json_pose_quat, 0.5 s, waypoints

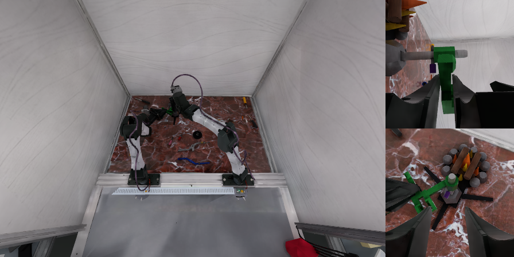R 466 109 215, 82 38 -42, 42 -91 0, 41. L 492 206 110, 83 -55 4, -4 1 100, 13. Camera -178 4 964, 51 -1 -86, 0 -100 1
{"right": {"position": [0.466, 0.109, 0.215], "rotation": [0.116, -0.824, -0.182, -0.524], "gripper": 0.041}, "left": {"position": [0.492, 0.206, 0.110], "rotation": [0.632, 0.614, 0.322, 0.346], "gripper": 0.013}}

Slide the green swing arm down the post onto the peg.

{"left": {"position": [0.498, 0.206, 0.117], "rotation": [0.637, 0.609, 0.318, 0.350], "gripper": 0.028}}
